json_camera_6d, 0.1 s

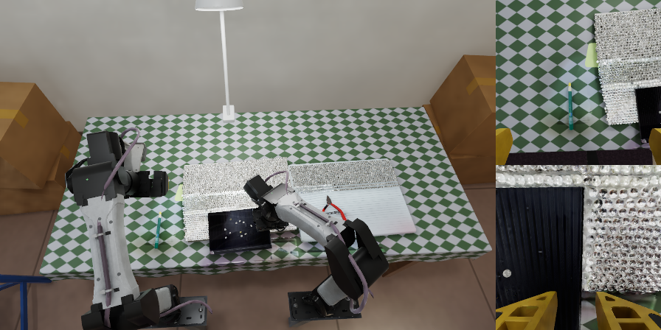R 67 191 964, -1 42 91, 99 -10 6, 26. L -278 49 771, 0 9 100, 100 -1 1, 94. Camera 981, 0 -53 -85
{"right": {"position": [0.067, 0.191, 0.964], "rotation": [-0.118, -0.901, 0.418, 0.993, -0.104, 0.057], "gripper": 0.026}, "left": {"position": [-0.278, 0.049, 0.771], "rotation": [-0.015, -0.996, 0.086, 1.000, -0.014, 0.005], "gripper": 0.094}}

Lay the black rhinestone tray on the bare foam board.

{"right": {"position": [0.072, 0.201, 0.977], "rotation": [-0.105, -0.898, 0.428, 0.994, -0.105, 0.026], "gripper": 0.025}, "left": {"position": [-0.278, 0.049, 0.771], "rotation": [-0.015, -0.996, 0.085, 1.000, -0.014, 0.005], "gripper": 0.094}}
